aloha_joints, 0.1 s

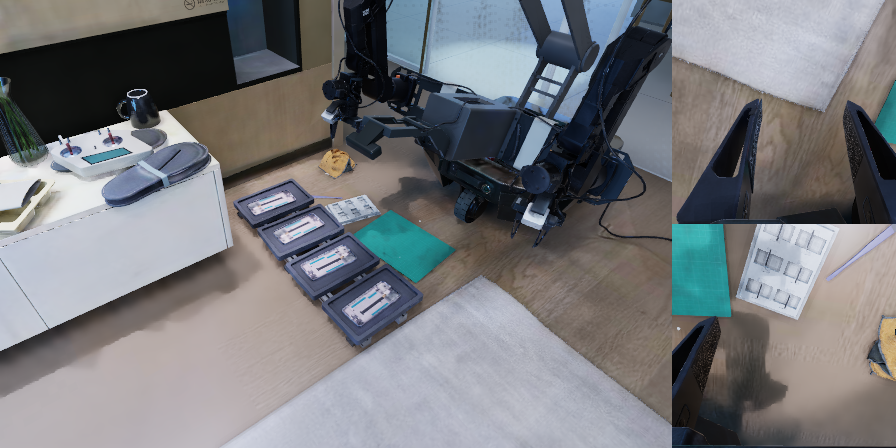R joints 1 24 0 -20 1 -6, 147 -325 306, 21 2 -98, 9 -100 -1, 101. L joints -4 18 -10 -2 4 -18, 160 334 346, 23 2 -97, 28 -96 5, 43. Camera 964 611 1024, -48 -58 -66, -77 64 0
[-0.062, 0.317, -0.173, -0.043, 0.076, -0.315, 0.43, 0.021, 0.426, -0.005, -0.357, 0.012, -0.097, 1.00]

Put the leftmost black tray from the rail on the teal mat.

[-0.263, 0.640, -0.397, -0.066, 0.271, -0.643, 0.34, -0.054, 0.885, -0.046, -0.724, 0.076, -0.062, 1.00]
